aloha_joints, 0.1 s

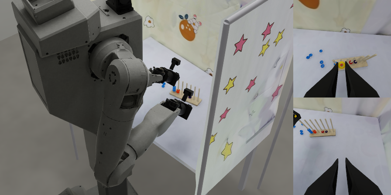R joints 20 -6 23 109 0 -41 -4, 437 -15 148, 69 26 -67, 35 -94 -1, 19. L joints -11 11 -14 -101 28 27 -37, 537 219 144, 77 23 -59, 29 -96 0, 18. Torso joints -135. Base. Camera -471 -1095 1563, 38 62 -69, 85 -53 0
[-0.197, 0.188, -0.240, -1.756, 0.491, 0.478, -0.639, 0.20, 0.345, -0.097, 0.395, 1.908, 0.003, -0.715, -0.062, 0.21, -0.135, 0.000, 0.000, 0.000]

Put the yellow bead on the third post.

[-0.190, 0.182, -0.245, -1.747, 0.488, 0.473, -0.640, 0.18, 0.345, -0.097, 0.395, 1.908, 0.003, -0.715, -0.062, 0.23, -0.135, 0.000, 0.000, 0.000]
